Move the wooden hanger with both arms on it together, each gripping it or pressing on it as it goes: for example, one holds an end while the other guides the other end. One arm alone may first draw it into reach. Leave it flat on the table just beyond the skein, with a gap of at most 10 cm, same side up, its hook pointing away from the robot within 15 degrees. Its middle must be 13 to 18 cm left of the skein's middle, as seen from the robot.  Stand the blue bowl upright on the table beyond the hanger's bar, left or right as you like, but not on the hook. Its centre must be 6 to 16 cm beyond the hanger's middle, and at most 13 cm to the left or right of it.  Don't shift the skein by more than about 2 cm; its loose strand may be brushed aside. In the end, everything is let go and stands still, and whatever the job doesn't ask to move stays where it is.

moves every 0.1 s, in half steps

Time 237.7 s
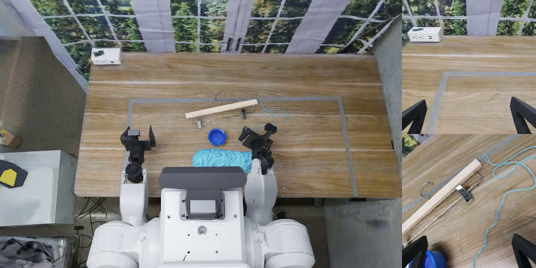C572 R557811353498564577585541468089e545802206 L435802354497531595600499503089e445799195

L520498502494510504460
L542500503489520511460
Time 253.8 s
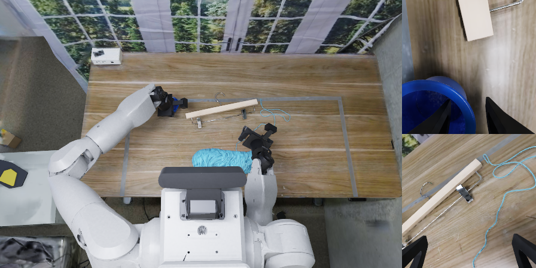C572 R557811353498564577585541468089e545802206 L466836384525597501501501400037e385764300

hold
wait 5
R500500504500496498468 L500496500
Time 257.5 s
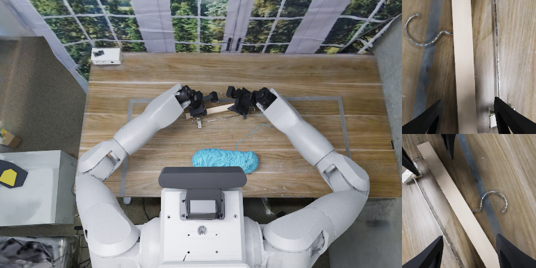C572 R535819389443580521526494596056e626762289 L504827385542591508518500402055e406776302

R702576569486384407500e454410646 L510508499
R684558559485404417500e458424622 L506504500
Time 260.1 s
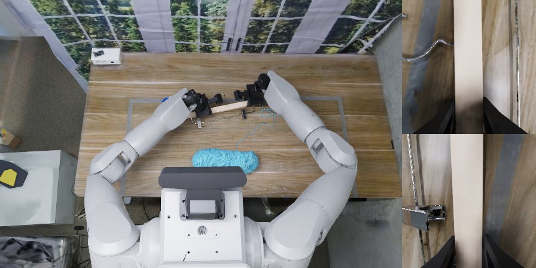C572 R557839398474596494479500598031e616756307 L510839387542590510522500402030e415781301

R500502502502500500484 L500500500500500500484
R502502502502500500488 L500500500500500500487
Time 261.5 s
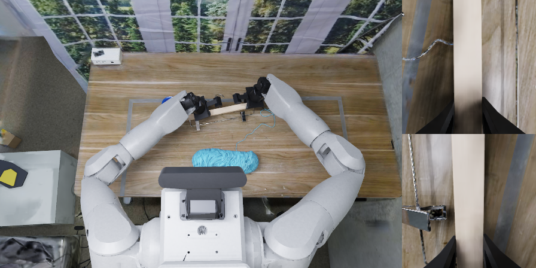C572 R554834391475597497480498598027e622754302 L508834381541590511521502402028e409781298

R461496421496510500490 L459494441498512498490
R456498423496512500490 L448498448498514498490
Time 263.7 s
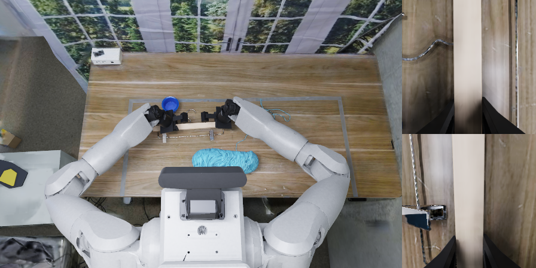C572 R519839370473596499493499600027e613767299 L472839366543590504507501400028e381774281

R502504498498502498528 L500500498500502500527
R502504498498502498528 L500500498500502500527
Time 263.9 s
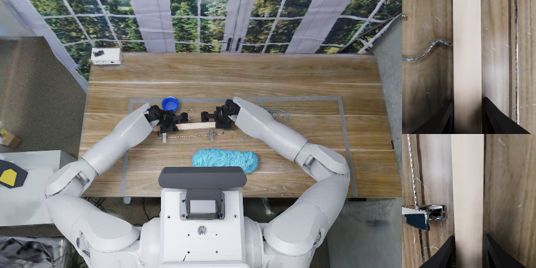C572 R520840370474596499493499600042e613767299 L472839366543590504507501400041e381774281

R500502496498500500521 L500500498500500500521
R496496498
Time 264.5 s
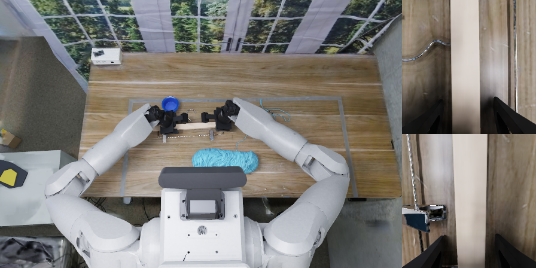C572 R520840369474597498493500600053e613767299 L472839366543590503507501400053e381774281

R504482502 L492484501
R510464501 L484470499
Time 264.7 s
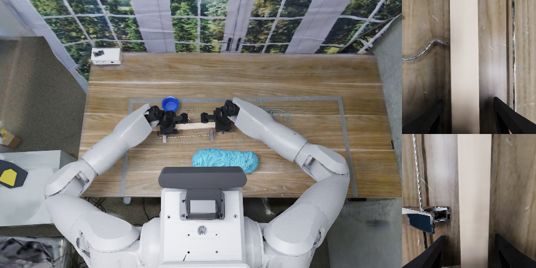C572 R519840368474596498493501600053e613767299 L472839366543590504507501400053e380773281

R512448505 L478458498
R531428511 L464440499
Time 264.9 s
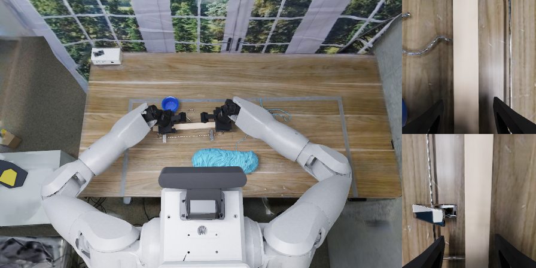C572 R520834368473596497492501600053e615765299 L469835366543590504507501400053e378771280

R547416514 L452426496
R583418511 L422422498
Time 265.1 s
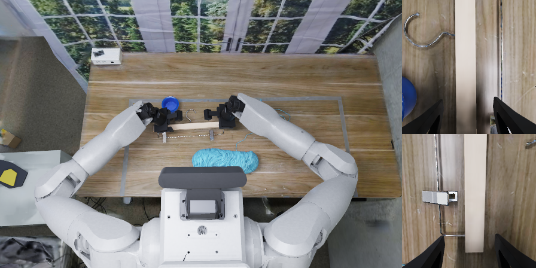C572 R524826368473596497492501600053e620761299 L465827365543590504507501400053e373767279

R613426511 L394426499
R621450508 L391446497
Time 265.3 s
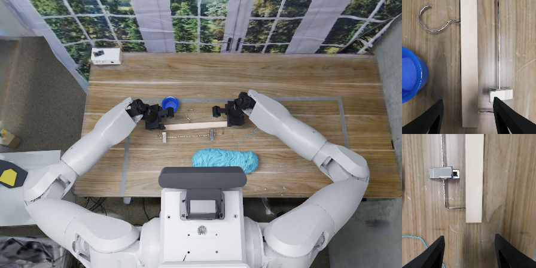C572 R534820369473596498493500600053e626755296 L455820366543590505507502400053e367762277

R611466507 L401462494
R576478502 L431474494
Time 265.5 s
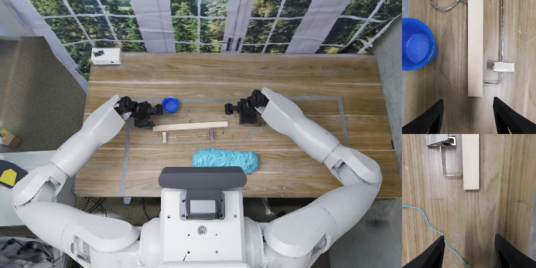C572 R546817370475597499495500600053e632751292 L445816367542590506508503400053e363757274

R550482498 L455484492
R520488498 L479490494
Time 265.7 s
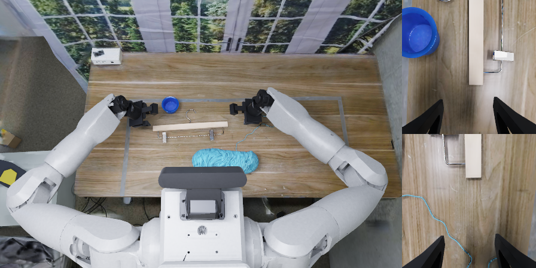C572 R549816370475597498494500600053e634749290 L442815367542591506508503400053e361755273

R508494501 L495496492
R500496502 L501498494
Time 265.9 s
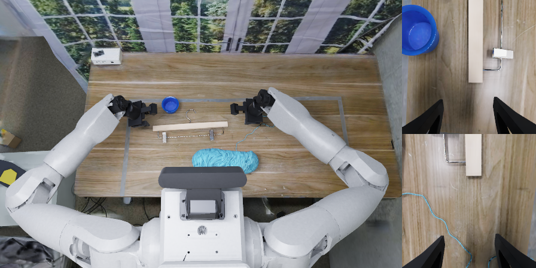C572 R550816370475597498494500600053e635749290 L441815367542591506508503400053e360755273

R500496500 L503498494
R500496500 L501498494
R500496502 L501498494
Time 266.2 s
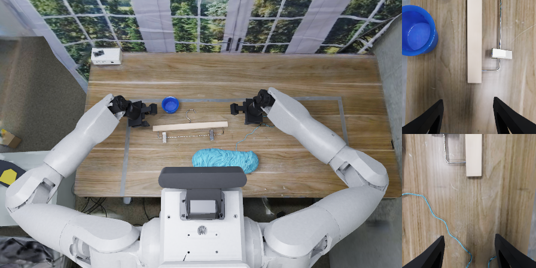C572 R550816369474597498494500600053e635749290 L441815366542591505508502400053e360755273

R500496502 L502498496
hold
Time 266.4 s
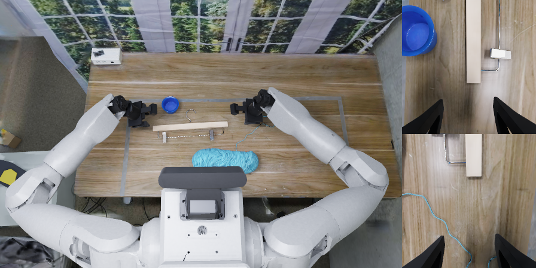C572 R550816369474597498494500600053e635749290 L441815366542591505508502400053e360755273

hold
hold
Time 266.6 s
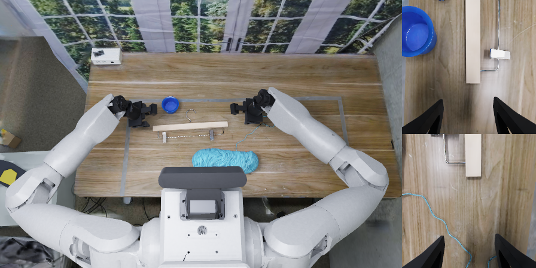C572 R550816370474597499494500600053e635749290 L442815366542591504508501400053e360755273

hold
hold
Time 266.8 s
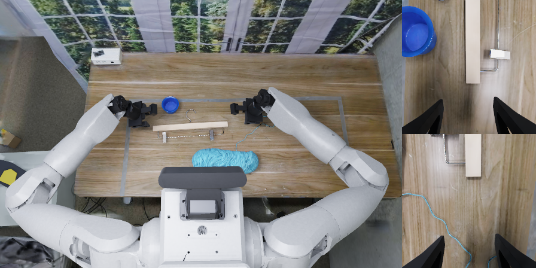C572 R550816370474597499494500600053e635749290 L442815366542591504508501400053e360755273

hold
hold
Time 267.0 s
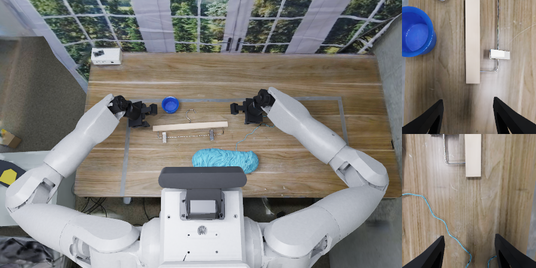C572 R550816370474597499494500600053e635749290 L442815366542591504508501400053e360755273

hold
hold
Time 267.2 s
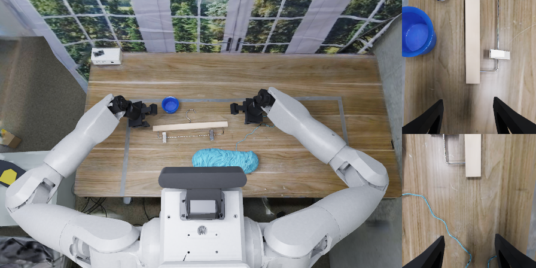C572 R550816370474597499494500600053e635749290 L442815366542590504508501400053e360755273

hold
hold
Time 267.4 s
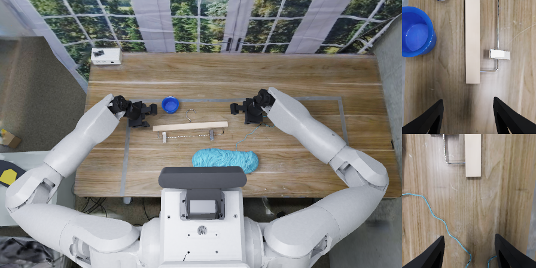C572 R550816370474597499494500600053e635749290 L442815366542590504508501400053e360755273

hold
hold
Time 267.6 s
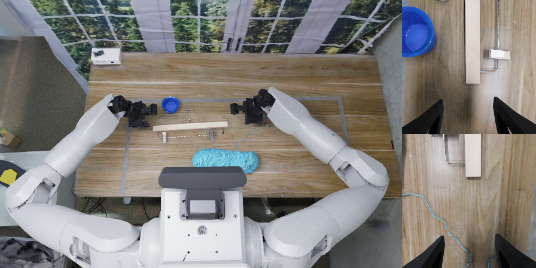C572 R550816370474597499494500600053e635749290 L442815366542590504508501400053e360755273

done
